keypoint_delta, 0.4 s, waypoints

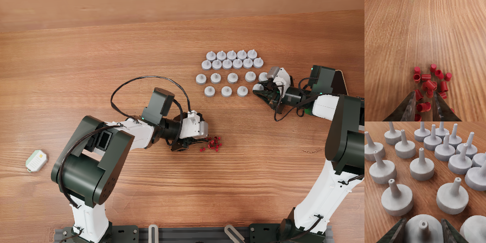R 215 891 410, -76 45 46, 53 2 85, 32. L 40 879 249, 84 54 -6, -5 -2 -100, 18. Camera 911, -2 95 32, 100 3 0

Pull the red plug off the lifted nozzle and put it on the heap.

R502500506497504495512505511 L501469502505495516504489507
